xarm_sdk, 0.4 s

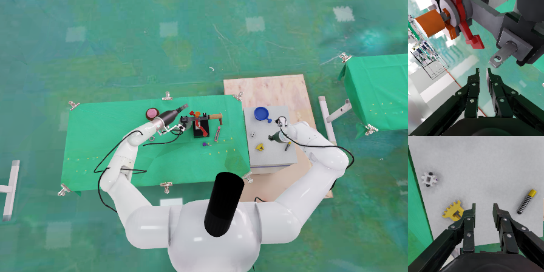R 432 -421 105, 20 -7 -98, -14 -99 5, 28. L 621 118 221, 64 -54 -54, -6 67 -74, 12. Camera 55 30 1415, 30 -1 -95, -3 -100 0
right.set_servo_cartesian([432.1, -420.5, 104.9, 177.3, -12.1, -7.5])
right.set_gripper_position(250)
left.set_servo_cartesian([620.5, 117.8, 221.3, -126.1, 23.5, -146.3])
left.set_gripper_position(108)

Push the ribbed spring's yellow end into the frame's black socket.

right.set_servo_cartesian([404.4, -476.4, 74.6, 176.5, -13.4, -18.1])
right.set_gripper_position(248)
left.set_gripper_position(105)
